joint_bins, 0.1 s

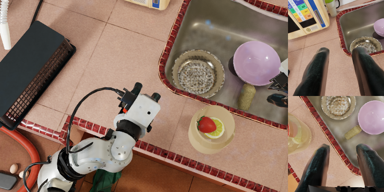R joints -104 -77 111 44 66 32 69, 340 -297 174, 39 30 -87, 59 -81 -1, 32. L joints -52 24 -26 -33 -81 72 64, 336 4 176, 88 -31 -36, -43 -85 -30, 28. Camera 76 5 922, 32 1 -95, 2 -100 0

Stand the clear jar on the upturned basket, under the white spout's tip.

128 128 128 128 128 128 128 112 125 121 125 133 126 127 127 97
